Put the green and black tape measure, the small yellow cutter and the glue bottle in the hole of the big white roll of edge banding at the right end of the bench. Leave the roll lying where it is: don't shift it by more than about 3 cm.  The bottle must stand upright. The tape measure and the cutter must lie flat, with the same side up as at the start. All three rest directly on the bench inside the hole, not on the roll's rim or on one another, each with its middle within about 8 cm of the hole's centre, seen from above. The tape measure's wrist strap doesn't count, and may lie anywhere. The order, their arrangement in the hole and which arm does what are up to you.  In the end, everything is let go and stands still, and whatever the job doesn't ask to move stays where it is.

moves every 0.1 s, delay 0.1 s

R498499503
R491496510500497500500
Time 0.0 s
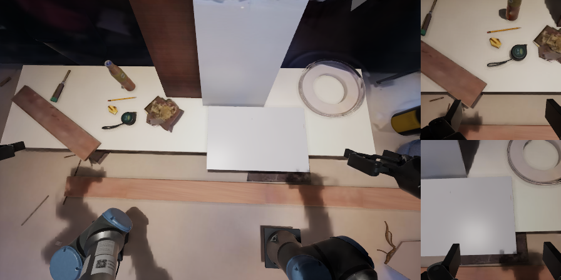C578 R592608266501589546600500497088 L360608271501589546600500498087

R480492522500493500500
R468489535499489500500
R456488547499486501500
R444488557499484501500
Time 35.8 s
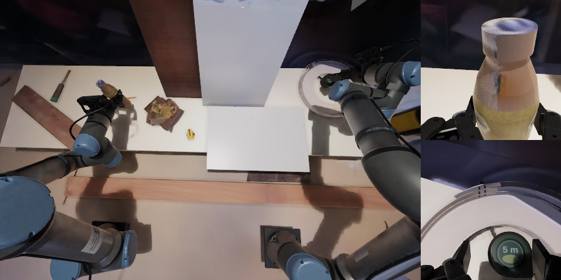C578 R646689374481582554595500533068 L384671341494543590600499507057

L504502454500501501490
L502500479
L500500495
hold
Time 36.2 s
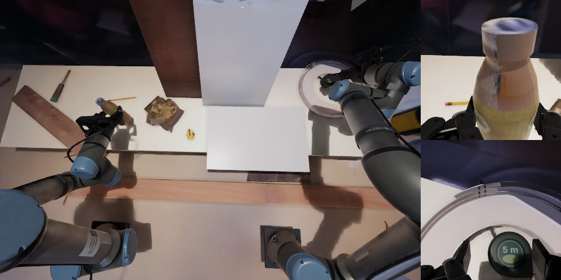C578 R646689374481582554595500533068 L386672326495543590600500505057

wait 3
L500505500
L500511500
L500516500
L500516500
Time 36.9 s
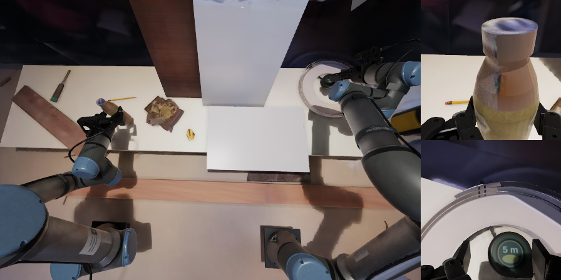C578 R646689374481582554595500533068 L386674326495543590600500505057

L500515500
L500515500
L500513500
L500511500
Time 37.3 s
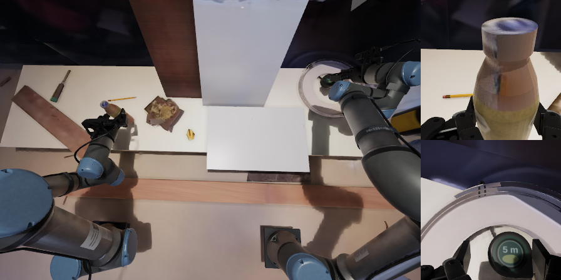C578 R646689374481582554595500533068 L386680325495543590600500505057

L500506500
L500504500
L500502501500500500531
L500502501500500500531
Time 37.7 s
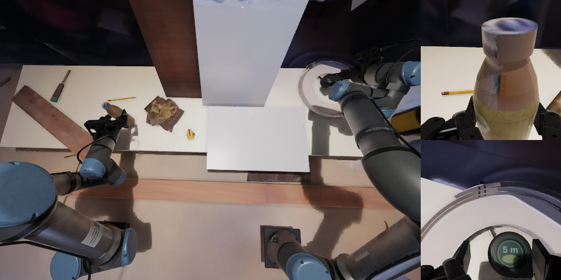C578 R646689374481582554595500533068 L386682325495543590600500505057

L500500501500500500531
L500500500500500500522
L500500500500500500508
hold
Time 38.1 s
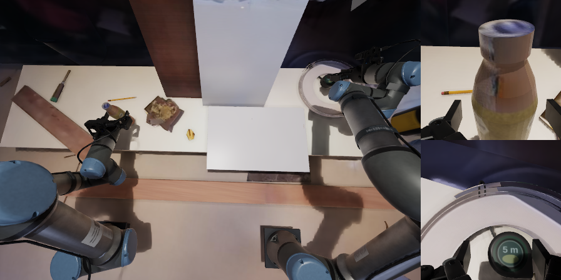C578 R646689374481582554595500533068 L386682326495543590600500505087

L501493490
L501486479
L502476465
L501471459
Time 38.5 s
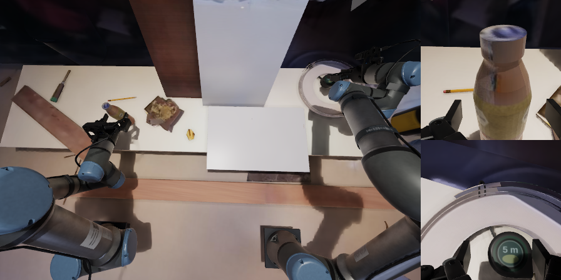C578 R646689374481582554595500533068 L386679321495543590600500505087

L502469457
L501470459
L493470468500498500500
L484468475500496500500
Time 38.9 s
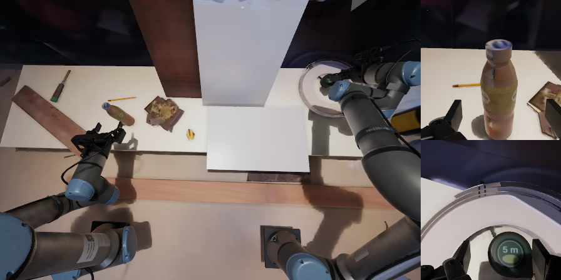C578 R646689374481582554595500533068 L386669306495543590600500506087

L470467485500492500500
L463468489500490500500
L452468494500488500500
L448467495501487500500
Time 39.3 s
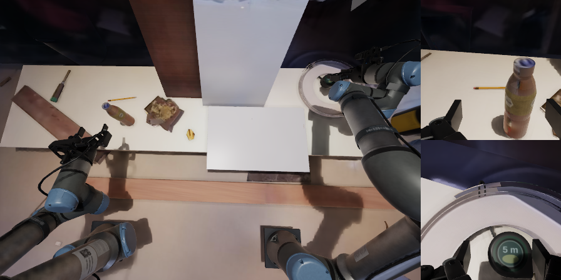C578 R646689374481582554595500533068 L376657300486543589599500515087

L445466495501486500500
L446467493500486500500
L465478495500491500500
L484490497500496500500
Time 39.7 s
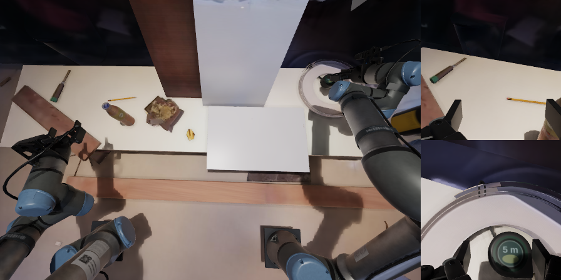C578 R646689374481582554595500533068 L357646298472543586595500531087

hold
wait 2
R492499499499499500500
R470496495498498500500
R438492486496497500500
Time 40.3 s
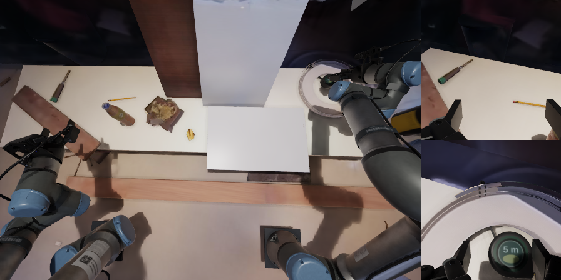C578 R644689374481582554594500533068 L355644298470542585594500533087

R410488475495497499500
R393486461493496499500
R386487448493496498500
R389490435493495498500
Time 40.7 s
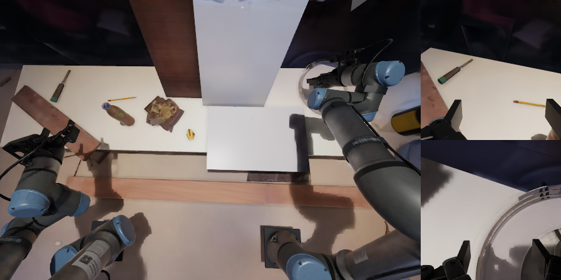C578 R613685364480586547593502537068 L355644298470543585594500533087

R398493427494496497500
R414496425495496496500
R432499430496496496500
R452501443497497497500
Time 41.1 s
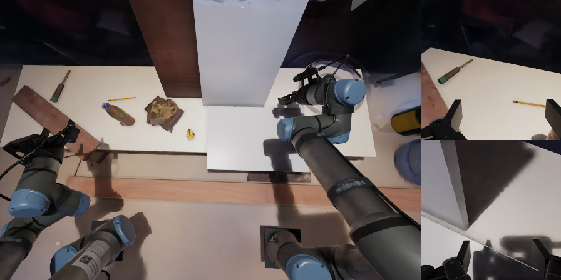C578 R578683338481590539591501542068 L355644298470543585594500533087

R471502463498498498500
R487501483
R497500496
hold
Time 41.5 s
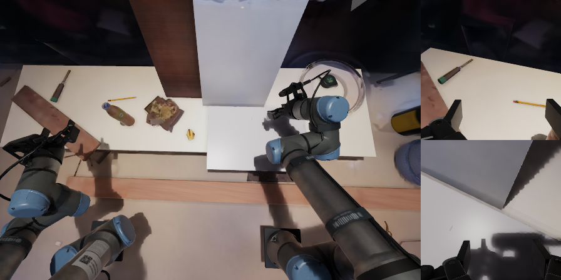C578 R568684325482591537590500544068 L355644298470543585594500533087

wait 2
R492501501
R470504503498499500500
R437509505495497500500
R405514504493496500500
R381518498492495499500
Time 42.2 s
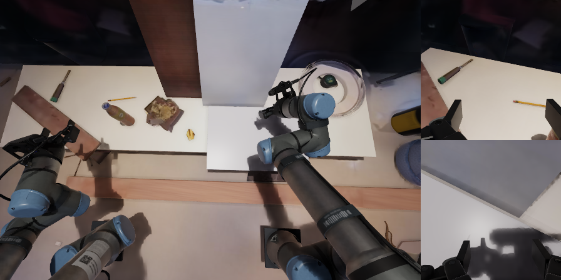C578 R554685326482592533589501546068 L355644298470543585594500533087

R366520487492495497500
R359521474492494495500
R361521462493495495500
R371519454494495495500
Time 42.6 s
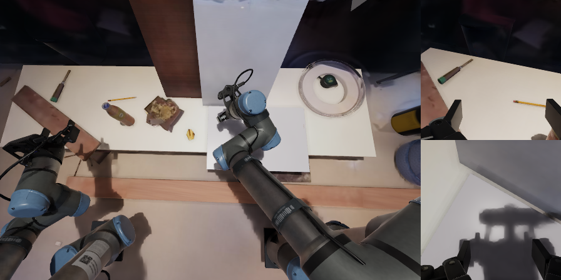C578 R507692321483596523586503551068 L355644298470543585594500533087

R389517451496496495500
R415514456498496495500
R447510469499498497500
R477505486
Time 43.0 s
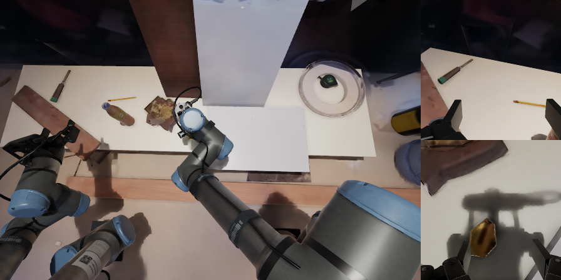C578 R470697304488598518583500555068 L355644298470543585594500533087

R494502496
hold
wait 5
R500505502
R500510504500501500500
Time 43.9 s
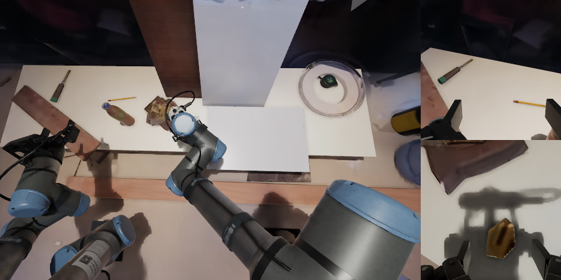C578 R466698302489598517583500556068 L355644298470543585594500533087

R500515504500502500500
R500515503
R501516501500502500500
R501517500
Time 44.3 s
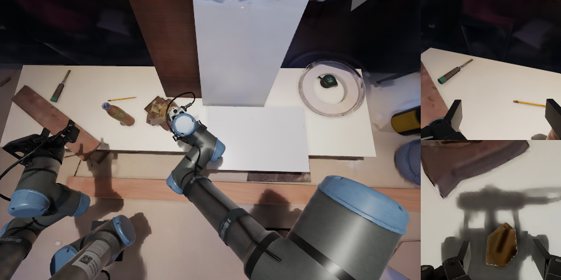C578 R466703303489598518584500554068 L355644298470543585594500533087

R502515500
R501512500
R502508499500501500460
R501506499500501500460
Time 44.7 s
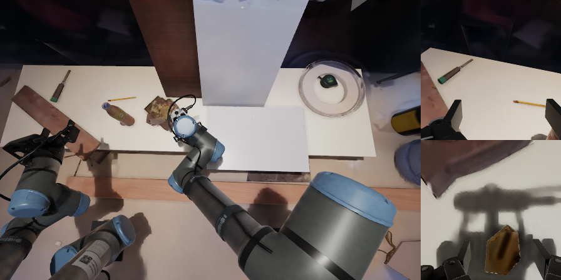C578 R466708303489598518585500553068 L355644298470543585594500533087

R501503500500501500460
R501502500500500500460
R501500500500500500462
R501500500500500500462
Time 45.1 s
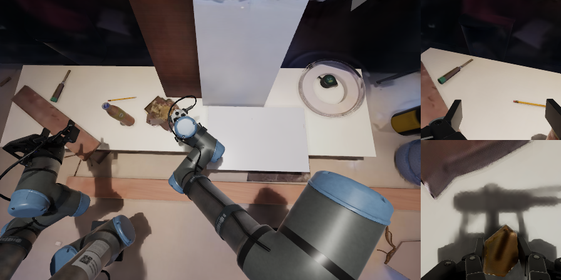C578 R466709303489598518585500553039 L355644298470543585594500533087

R501486500500500500462
R501471500
R508452499
R515445497
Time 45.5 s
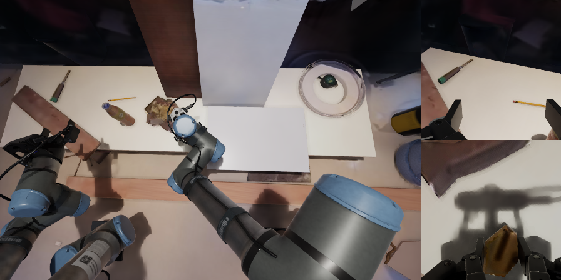C578 R466703303489598517585500553039 L355644298470543585594500533087

R514462498
R507483499
hold
hold
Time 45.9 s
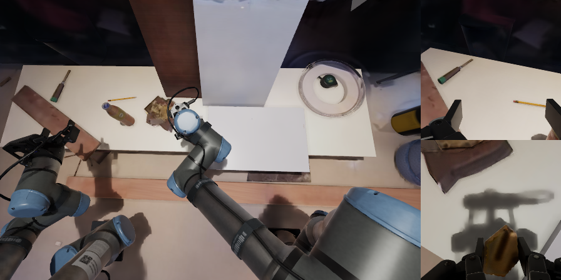C578 R470691302489598518585500553039 L355644298470543585594500533087

hold
R511499507500502500490
R542496523500508500490
R586493543500516500490
R628489555500524500490
R593492537500518500490
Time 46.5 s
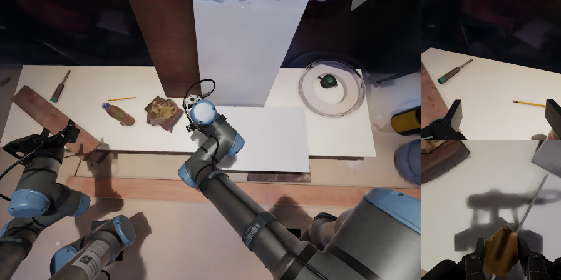C578 R489690312491598519591500542039 L355644298470543585594500533087

R608491532500521500490
R628491525500524500490
R616492522500521500490
R609492509500520500490
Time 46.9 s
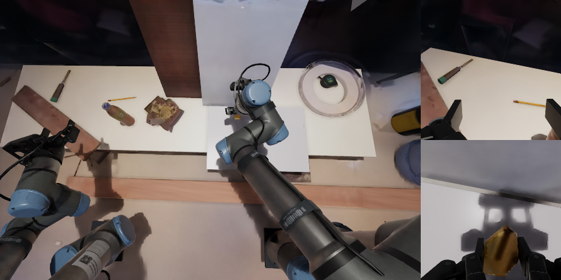C578 R532687325497598520599500514039 L355644298470543585594500533087

R606493500500519500490
R628492496500523500490
R581494493500515500490
R536497495500507500490
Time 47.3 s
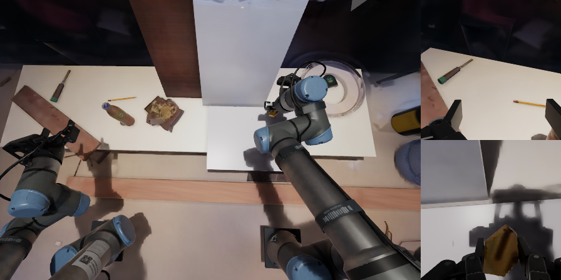C578 R570684325502598521600500491039 L355644298470543585594500533087

R509499498
hold
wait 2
R507500507
R526502524500503500490
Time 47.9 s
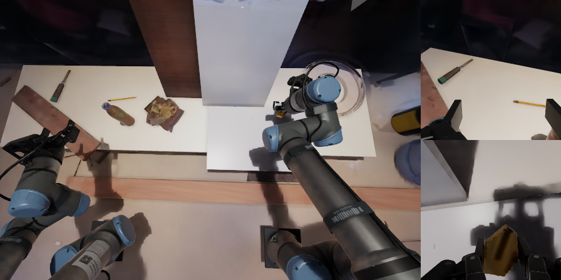C578 R576684325503598520599500487039 L355644298470543585594500533087

R554506547500507500490
R584512563500510500490
R608519567500511500490
R623524560500512500490
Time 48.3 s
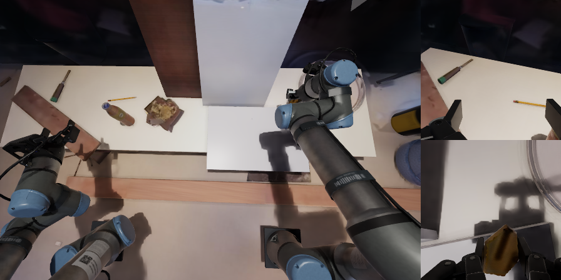C578 R597687341504598520598500478039 L355644298470543585594500533087

R623528546500511500490
R606526530500509500490
R572519516499506500490
R533509506
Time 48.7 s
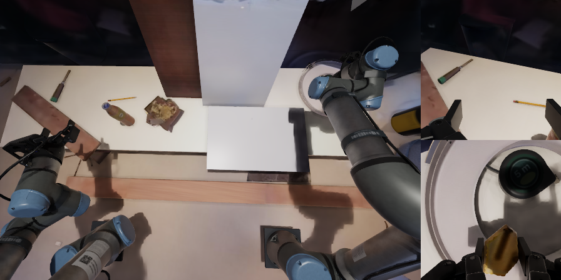C578 R638695357507598520594500466039 L355644298470543585594500533087

R508503501
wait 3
R500505500
R501510500
R501514500
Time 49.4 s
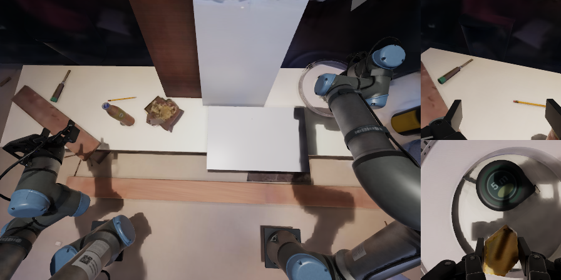C578 R643697358507598519593500464039 L355644298470543585594500533087

R501515499
R501515499
R500516499
R500516500
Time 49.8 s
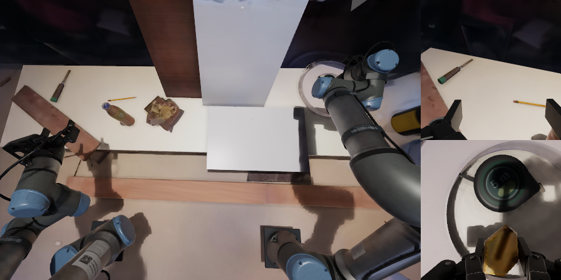C578 R643702358507598519593500464039 L355644298470543585594500533087

R500516500
R500513500
R500511499
R500507499
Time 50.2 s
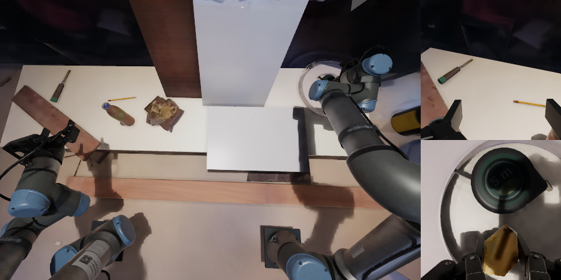C578 R643707358507598519593500464039 L355644298470543585594500533087

R500505500
R500503500500500500517
R500502500500500500518
R500501500500500500517
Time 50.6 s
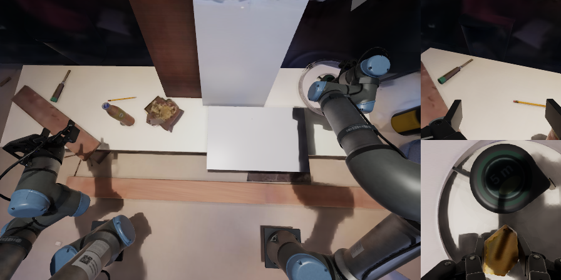C578 R643708358507598519593500464041 L355644298470543585594500533087

R500501500500500500513
R500486500
R500471500
R494452496500500500532
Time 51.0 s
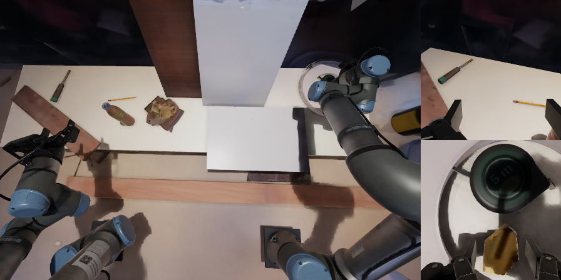C578 R643707358507598519593500464056 L355644298470543585594500533087

R487445492501500500532
R488461493501500500531
R494483497500500500518
R499499501500500500505
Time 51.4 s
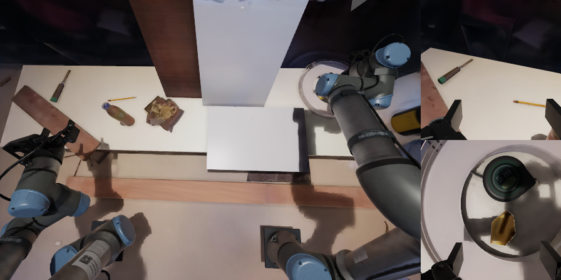C578 R640691356507598519593500464085 L355644298470543585594500533087

hold
hold
hold
hold
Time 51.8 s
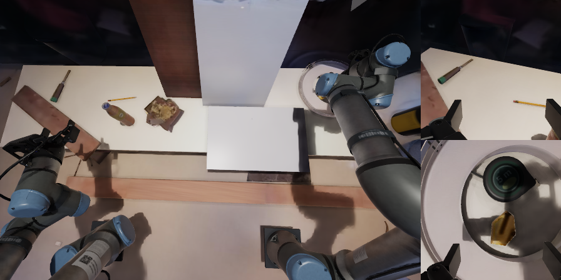C578 R640691356507598519593500464088 L355644298470543585594500533087

R491497499500499500500
R467491496501496500500
R433482489501493499500
R402475480502490499500
R383471467503488498500
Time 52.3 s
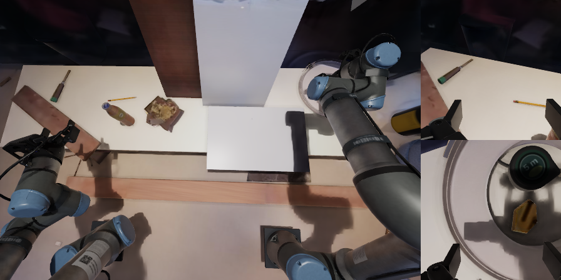C578 R625688353507598520595500470088 L355644298470543585594500533087

R376472453504486499500
R378475440504485499500
R389481431504485500500
R406486428504486500500
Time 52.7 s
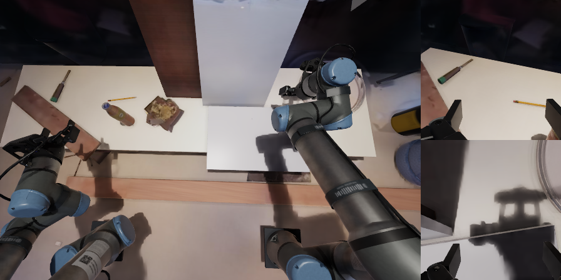C578 R581679335504597525599499487088 L355644298470543585594500533087

R426491433503488500500
R448495445502490500500
R469498465501494500500
R487499484501497500500
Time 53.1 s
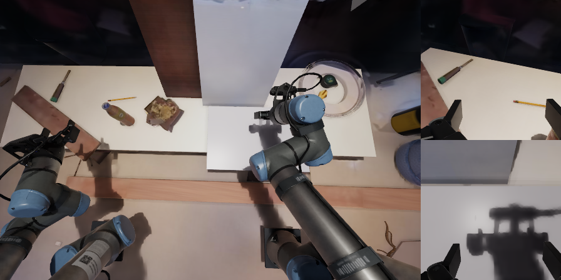C578 R556676313500596529600500501088 L355644298470543585594500533087

R497499497
hold
hold
hold
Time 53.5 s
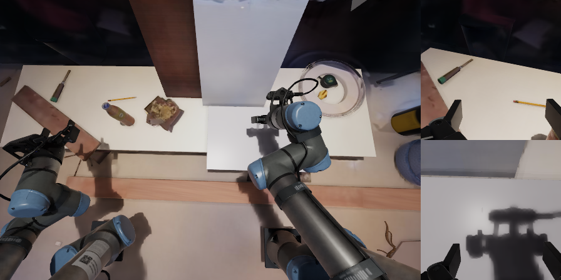C578 R554676310500596529600500503088 L355644298470543585594500533087

R494499504501499501500
R475498516504495502500
R446497533507489504500
R414496547511483506500
R387496553514479508500
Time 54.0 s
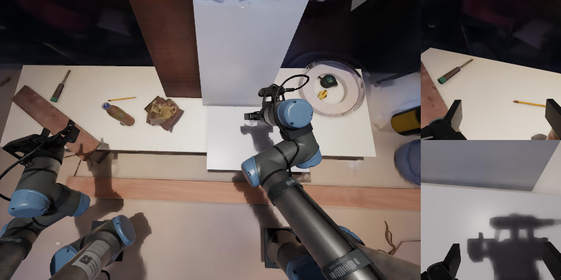C578 R542675317494594535599502511088 L355644298470543585594500533087

R364497551517475510500
R345498543519473511500
R396500523513482508500
R389502512514481508500
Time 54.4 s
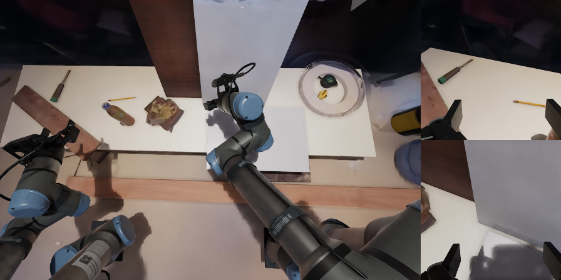C578 R495673334471583548591509541088 L355644298470543585594500533087

R376503502516478510500
R387503501514480508500
R393506489513482508500
R388506478514481509500
